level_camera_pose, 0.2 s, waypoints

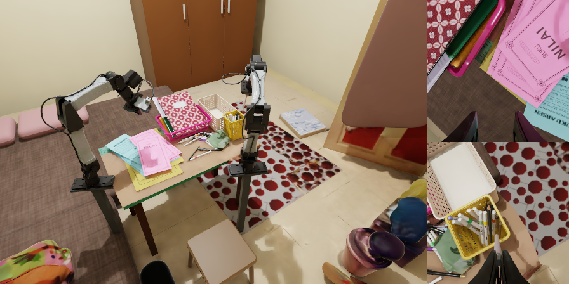R 180 641 1149, -10 83 55, 100 8 6, 5. L -385 697 1074, 21 91 36, -35 41 -84, 29. Camera 951, 0 65 76, 100 0 0
R545660537490583555600508506005 L404674518521591536465541416029

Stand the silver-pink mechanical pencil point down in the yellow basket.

R545661538489582556599509506001 L404674518522591535464541416030
